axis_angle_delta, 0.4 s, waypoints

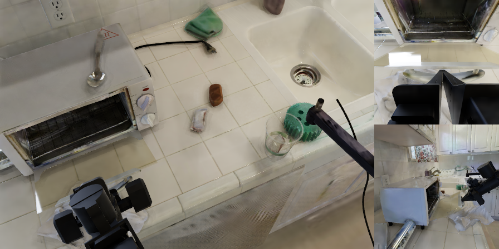R 349 74 92, 82 10 -57, 13 -99 1, 0. Camera -8 -22 808, 54 -16 -82, -32 -95 -2

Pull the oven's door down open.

position: -0.7 -0.1 0.1; rotation: -0.02 -0.99 0.11 0.5
